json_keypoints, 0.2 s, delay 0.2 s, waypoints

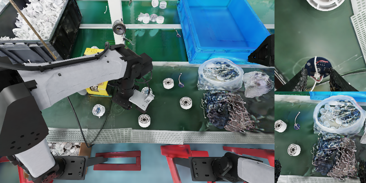R 277 -348 319, 48 2 -88, 2 -100 -1, 94. L 238 50 73, -17 6 -98, -89 42 18, 29. Camera 52 -2 565, 45 1 -89, 1 -100 -1
{"right": {"points": [220.1, -350.2, 424.4, 276.4, -290.8, 319.7, 278.6, -404.8, 318.4]}, "left": {"points": [257.6, 43.0, 191.4, 215.8, 60.7, 77.7, 259.3, 39.9, 69.0]}}

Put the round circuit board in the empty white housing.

{"right": {"points": [220.1, -350.1, 424.5, 276.3, -290.7, 319.8, 278.6, -404.7, 318.4]}, "left": {"points": [243.0, -2.4, 197.0, 184.1, -3.9, 90.3, 224.8, -3.7, 76.5]}}
